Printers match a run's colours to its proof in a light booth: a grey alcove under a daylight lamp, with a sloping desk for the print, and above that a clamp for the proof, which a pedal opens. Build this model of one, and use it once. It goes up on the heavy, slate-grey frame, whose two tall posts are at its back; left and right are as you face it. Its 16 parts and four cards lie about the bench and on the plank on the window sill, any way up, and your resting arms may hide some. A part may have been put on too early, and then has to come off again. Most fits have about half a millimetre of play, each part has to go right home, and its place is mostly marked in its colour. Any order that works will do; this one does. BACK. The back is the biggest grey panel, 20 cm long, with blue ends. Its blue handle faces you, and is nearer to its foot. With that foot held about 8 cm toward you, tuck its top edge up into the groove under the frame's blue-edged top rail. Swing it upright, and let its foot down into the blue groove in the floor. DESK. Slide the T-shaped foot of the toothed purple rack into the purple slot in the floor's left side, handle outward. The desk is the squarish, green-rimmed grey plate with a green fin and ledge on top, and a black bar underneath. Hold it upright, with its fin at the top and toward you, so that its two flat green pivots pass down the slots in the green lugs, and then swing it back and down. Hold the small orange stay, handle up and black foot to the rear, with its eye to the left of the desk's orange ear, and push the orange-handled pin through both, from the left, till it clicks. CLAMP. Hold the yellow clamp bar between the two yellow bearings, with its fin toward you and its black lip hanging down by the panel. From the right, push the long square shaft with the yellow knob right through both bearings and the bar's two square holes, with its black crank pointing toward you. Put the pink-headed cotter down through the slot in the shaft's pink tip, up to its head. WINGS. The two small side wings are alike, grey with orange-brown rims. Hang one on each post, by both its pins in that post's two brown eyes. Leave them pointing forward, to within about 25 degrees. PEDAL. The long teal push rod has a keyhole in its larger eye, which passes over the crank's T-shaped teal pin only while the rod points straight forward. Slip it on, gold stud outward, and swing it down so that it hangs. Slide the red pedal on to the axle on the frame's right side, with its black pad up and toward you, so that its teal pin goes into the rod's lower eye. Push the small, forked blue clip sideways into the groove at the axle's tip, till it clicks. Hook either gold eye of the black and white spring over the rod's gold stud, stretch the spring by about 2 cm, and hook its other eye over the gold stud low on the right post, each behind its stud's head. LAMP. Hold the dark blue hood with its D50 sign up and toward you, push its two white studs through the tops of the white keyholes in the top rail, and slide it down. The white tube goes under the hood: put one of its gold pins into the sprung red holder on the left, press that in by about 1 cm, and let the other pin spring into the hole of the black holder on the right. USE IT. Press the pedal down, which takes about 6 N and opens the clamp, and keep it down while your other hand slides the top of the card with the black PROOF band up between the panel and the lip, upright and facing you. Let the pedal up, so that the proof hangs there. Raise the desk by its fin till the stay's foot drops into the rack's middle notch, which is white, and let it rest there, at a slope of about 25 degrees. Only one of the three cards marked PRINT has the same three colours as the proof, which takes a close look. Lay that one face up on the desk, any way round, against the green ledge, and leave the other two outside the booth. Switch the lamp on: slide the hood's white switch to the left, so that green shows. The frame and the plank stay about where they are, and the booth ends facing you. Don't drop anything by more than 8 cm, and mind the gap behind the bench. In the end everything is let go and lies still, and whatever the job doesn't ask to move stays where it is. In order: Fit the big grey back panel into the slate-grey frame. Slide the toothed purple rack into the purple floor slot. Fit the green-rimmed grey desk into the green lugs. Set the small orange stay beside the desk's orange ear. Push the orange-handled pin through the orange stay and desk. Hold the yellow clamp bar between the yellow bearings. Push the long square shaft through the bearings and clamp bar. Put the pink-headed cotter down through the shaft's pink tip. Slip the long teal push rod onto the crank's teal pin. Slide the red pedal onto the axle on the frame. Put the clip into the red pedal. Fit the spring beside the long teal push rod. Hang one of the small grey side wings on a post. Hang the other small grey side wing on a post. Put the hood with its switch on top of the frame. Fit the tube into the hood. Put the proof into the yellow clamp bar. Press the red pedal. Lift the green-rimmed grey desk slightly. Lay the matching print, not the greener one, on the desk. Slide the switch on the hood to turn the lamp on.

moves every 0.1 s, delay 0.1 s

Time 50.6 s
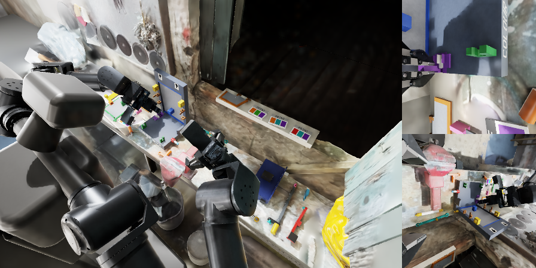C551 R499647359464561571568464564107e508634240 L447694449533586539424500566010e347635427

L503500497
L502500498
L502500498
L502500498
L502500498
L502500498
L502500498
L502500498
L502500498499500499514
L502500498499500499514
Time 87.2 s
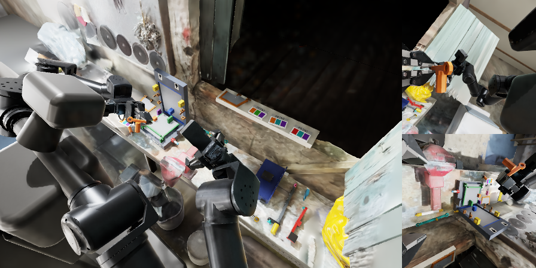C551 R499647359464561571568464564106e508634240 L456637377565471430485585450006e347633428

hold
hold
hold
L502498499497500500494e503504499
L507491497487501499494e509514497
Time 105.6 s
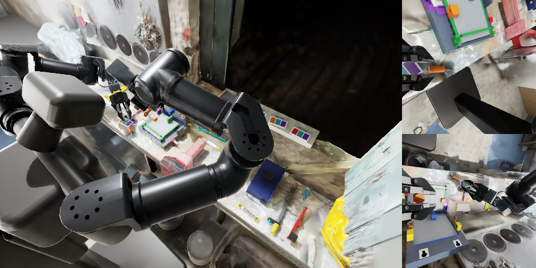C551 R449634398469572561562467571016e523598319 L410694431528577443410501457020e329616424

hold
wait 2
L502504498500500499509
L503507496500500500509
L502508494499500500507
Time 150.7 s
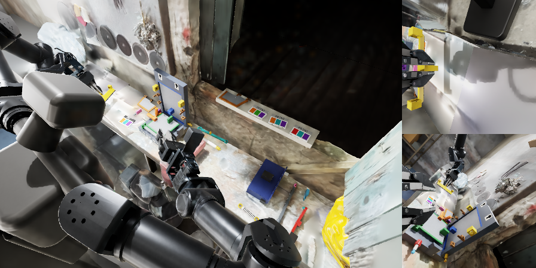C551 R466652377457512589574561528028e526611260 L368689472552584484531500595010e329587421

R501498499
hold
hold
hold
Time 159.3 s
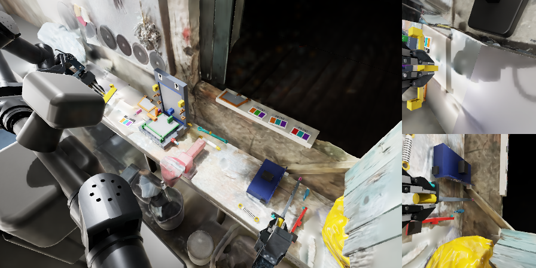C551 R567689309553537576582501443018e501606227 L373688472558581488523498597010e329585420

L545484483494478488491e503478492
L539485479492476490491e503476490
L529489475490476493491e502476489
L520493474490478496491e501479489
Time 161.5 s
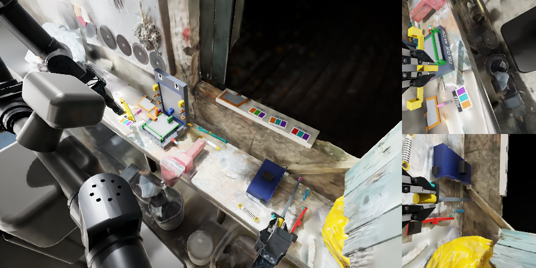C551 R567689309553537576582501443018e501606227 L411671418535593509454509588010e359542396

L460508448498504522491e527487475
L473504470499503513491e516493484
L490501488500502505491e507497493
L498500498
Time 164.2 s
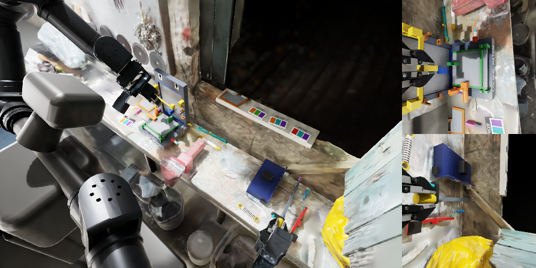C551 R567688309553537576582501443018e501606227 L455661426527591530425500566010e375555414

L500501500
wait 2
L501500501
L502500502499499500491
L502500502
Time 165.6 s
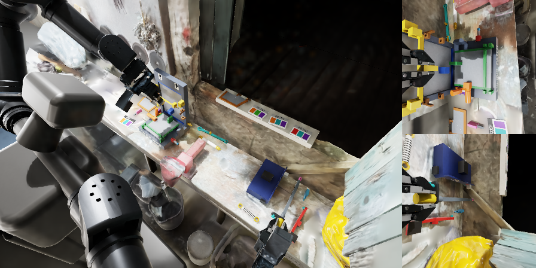C551 R567688309553537576582501443018e501606227 L456661428527592530425501566010e376556415

L502500502
L502500502
L503500502
L503500502
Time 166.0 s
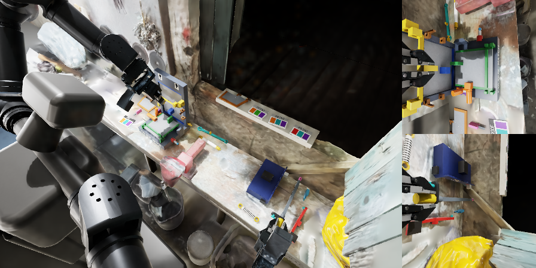C551 R567688309553537576582501443018e501606227 L457661429527592530425501566010e377556415

L502500502
L502500502
L503500503
L503500503
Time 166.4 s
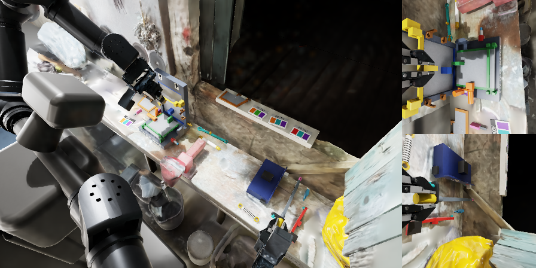C551 R567688309553537576582501443018e501606227 L458661430527592530425501566010e378557415

L502500502
L502500502
L503500502
L503500503
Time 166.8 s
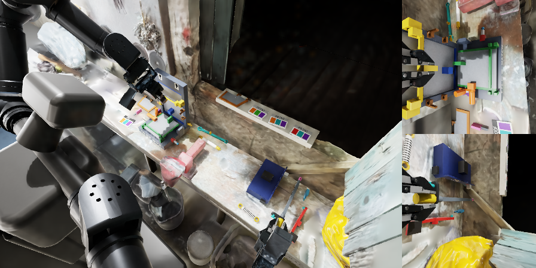C551 R567688309553537576582501443018e501606227 L459661431527592530425501566010e378557415

L503500502
L503500502
L503500502
L503500503
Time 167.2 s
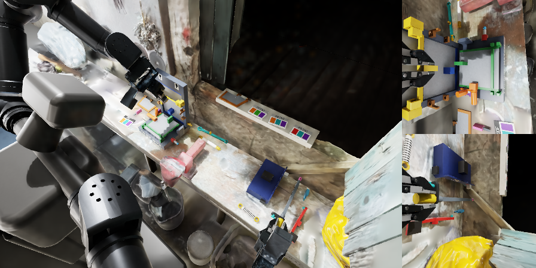C551 R567688309553537576582501443018e501606227 L460661432527592530425501566010e379557415

L503500503
L502500502
hold
hold
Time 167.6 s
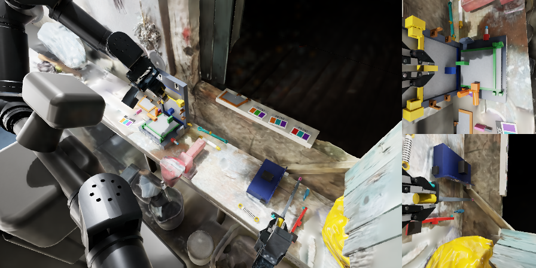C551 R567688309553537576582501443018e501606226 L461661433527592530425501566010e380558415

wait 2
R492482489
R483465478
R490473481
R497491492
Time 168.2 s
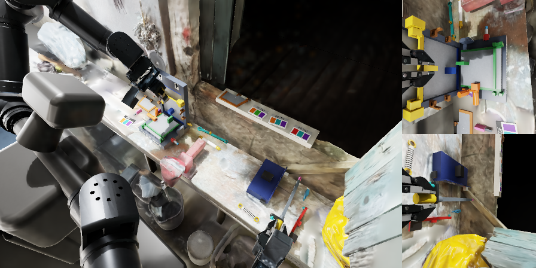C551 R564681304553536577582501443018e494602222 L461661433527592530425501566010e380558415

hold
hold
hold
R499502504500498501490e502501501
R497503516500493501490e508504504
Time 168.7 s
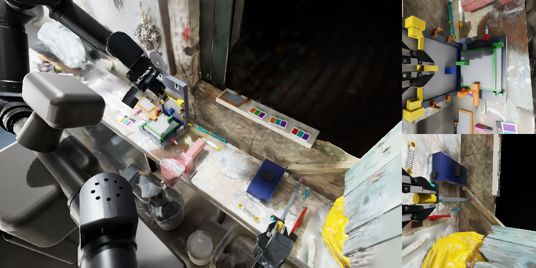C551 R563680303553536577582501443018e493601221 L461661433527592530425501566010e380558415

R496503532501487501490e517509509
R494502549502481502490e525514515
R490502561502477502490e531518521
R487498570503473501490e536519528
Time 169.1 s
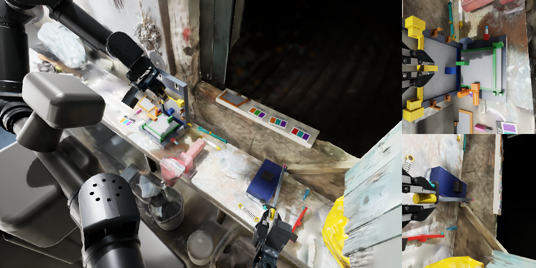C551 R560682317534537586592504462018e499604226 L461661433527592530425501566010e380558415

R482494575503469501490e539519535
R477489577503467502490e539518541
R473483577503467501490e537516546
R470479573502467501490e535513551
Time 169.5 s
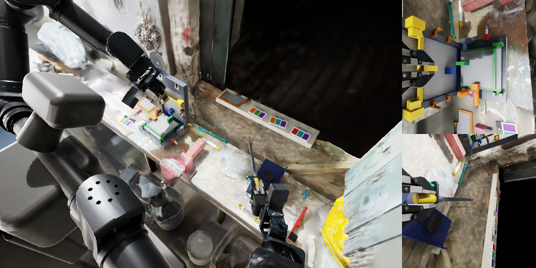C551 R551679346492535593599508506018e514611240 L461661433527592530425501566010e380558415

R466478566501468501490e531509553
R468471561501469500490e527504555
R469465555501471499490e522500554
R470466547501474499490e516498550
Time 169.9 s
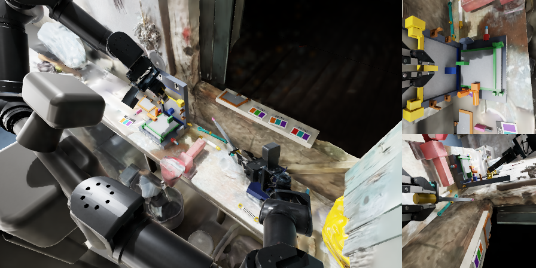C551 R537671370450534580586511550018e525614260 L461661433527592530425501566010e380558415

R472469537500478500490e512496545
R477473529500482500490e508495538
R483479521500487500490e505496528
R490487513500493499490e502497517
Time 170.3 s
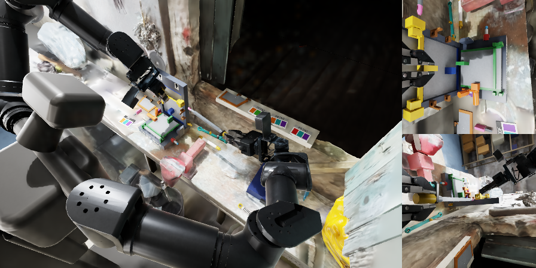C551 R526660382428534561567512573018e530613276 L461661433527592530425501566010e380558415

R497494506e501498507
R500497502
hold
hold
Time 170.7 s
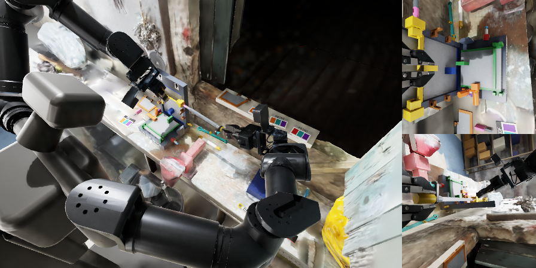C551 R525657385426534558564511576018e530613279 L461661433527592530425501566010e380558415

hold
hold
hold
L500500499
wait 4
R498501502
R495501505500499501490
R492500506
R492501506
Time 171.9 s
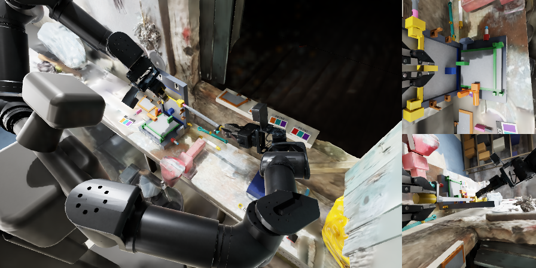C551 R523657386426534558564511576018e530613280 L461661433527592530425501566010e380558415

R493501505
R493500505
R494500504
R495500503
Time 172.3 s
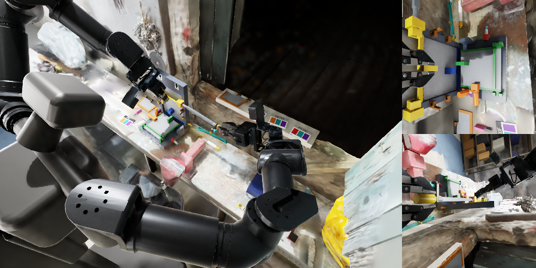C551 R521657388425534557564512576018e530613281 L461661433527592530425501566010e380558415

R496500503
R496499503
R494499504
R492499506
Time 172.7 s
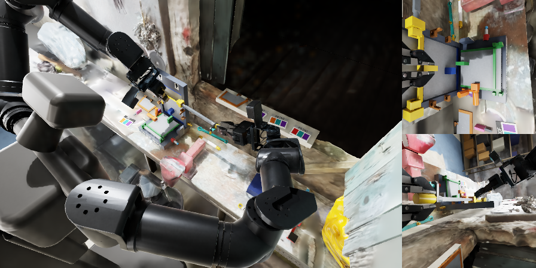C551 R520658389425534557564512576018e530613282 L461661433527592530425501566010e380558415

R493499506
R494499505
R495499504
R495499503
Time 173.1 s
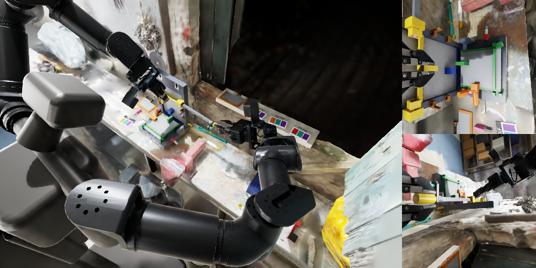C551 R517658391425534557564512576018e530613283 L461661433527592530425501566010e380558415

R496499503
R496499503
R495499504
R495499504
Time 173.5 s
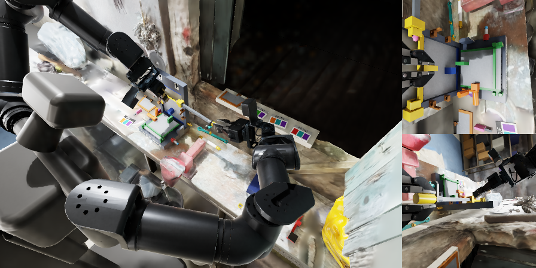C551 R516658392425534557564512576018e530613284 L461661433527592530425501566010e380558415

R494499505
R496499503
R497499502
R497499502
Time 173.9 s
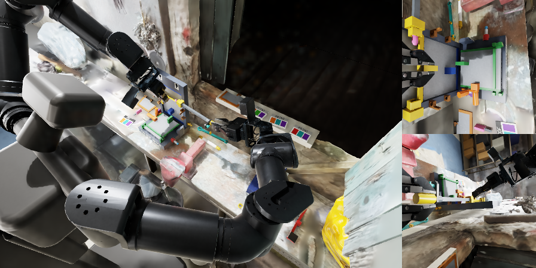C551 R515658393425534557564512576018e531613284 L461661433527592530425501566010e380558415

R496499503
R496499503
R497499503
R497499502
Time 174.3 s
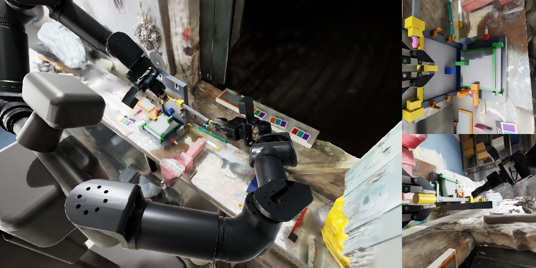C551 R514658394425534557564512576018e531613285 L461661433527592530425501566010e380558415

R497499502
R497499502
R497499503
R496499503
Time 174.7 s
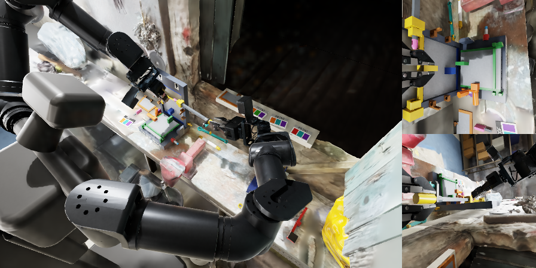C551 R513658395425534557564512576018e531613285 L461661433527592530425501566010e380558415

R496499503
R495499503
R495498504
R495498504
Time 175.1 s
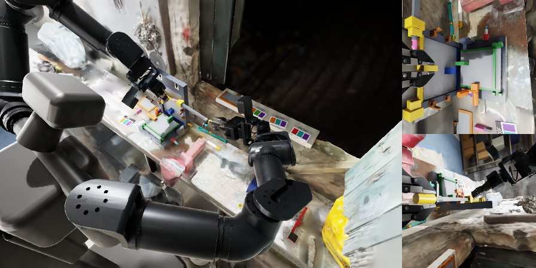C551 R513658395425534557564512576018e531613285 L461661433527592530425501566010e380558415

R496498503
R496498503
R496498503
R497499503
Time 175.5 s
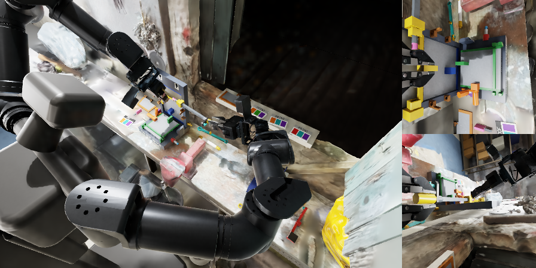C551 R512658396425534557564512576018e531613286 L461661433527592530425501566010e380558415

R497499502
R498498502
R498498501
R498499501
R498499501
R499499501
hold
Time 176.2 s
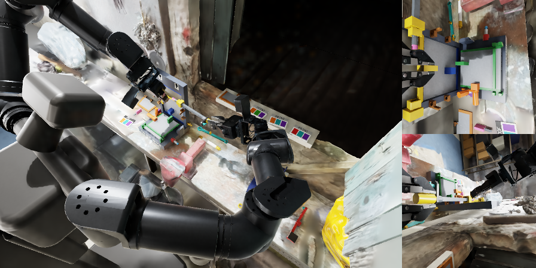C551 R511658396425534557564512576018e531613286 L461661433527592530425501566010e380558415

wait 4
R497500502
R494500505
R492500507
R494500504
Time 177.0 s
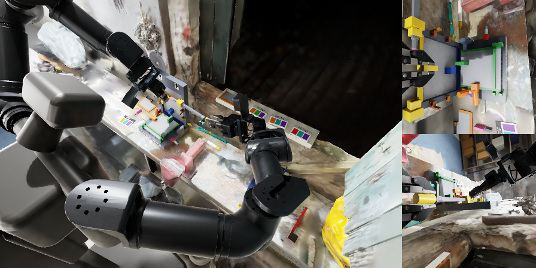C551 R509657398425533557564511576018e531613287 L461661433527592530425501566010e380558415

R494500504
R493500505
R492500507
R494500504
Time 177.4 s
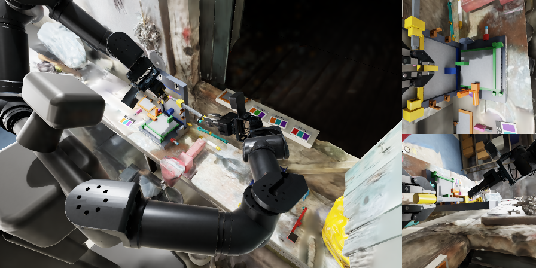C551 R507657400425533558564512576018e531613289 L461661433527592530425501566010e380558415

R494500504
R493500505
R492500507
R494500505
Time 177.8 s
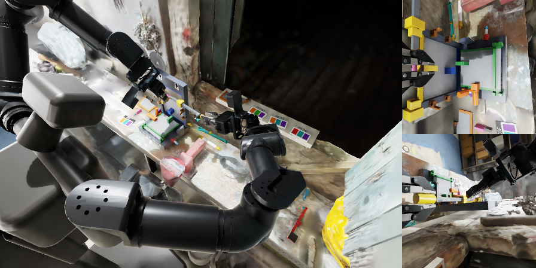C551 R505657402425533558564512576018e530613290 L461661433527592530425501566010e380558415

R494500504
R494500505
R493500505
R494500505
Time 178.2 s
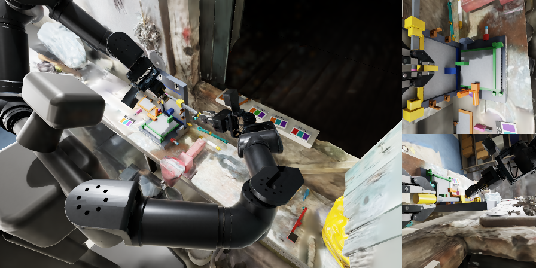C551 R502657404425533558564512576018e530613292 L461661433527592530425501566010e380558415

R494500504
R495500504
R495500503
R495500503
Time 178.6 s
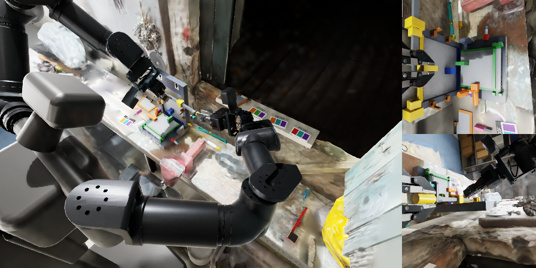C551 R500657406425533558564512576018e530613293 L461661433527592530425501566010e380558415

R496500503
R496500503
R497500502
R497500502
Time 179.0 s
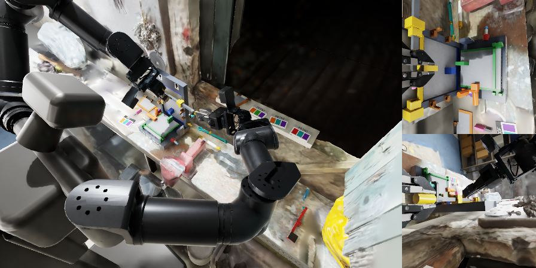C551 R499657407425533558564512576018e530613294 L461661433527592530425501566010e380558415

R497500502
R497500502
R497500501
R497500501
